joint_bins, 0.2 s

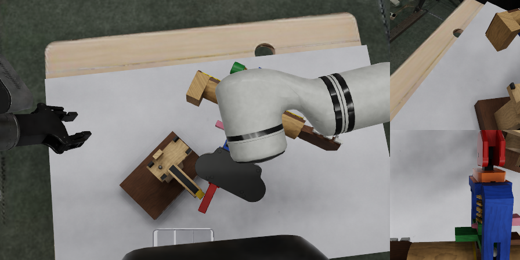R joints 81 90 -142 -102 66 95 309, 318 -101 287, 27 -15 -95, 52 85 2, 26. L joints -17 -75 99 97 92 76 -144, 319 202 282, 17 -50 -85, -85 -51 13, 38. Camera 147 14 1018, 19 -2 -98, -11 -99 0

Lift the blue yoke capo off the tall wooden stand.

112 122 112 123 109 110 107 0 128 128 128 128 128 128 128 156
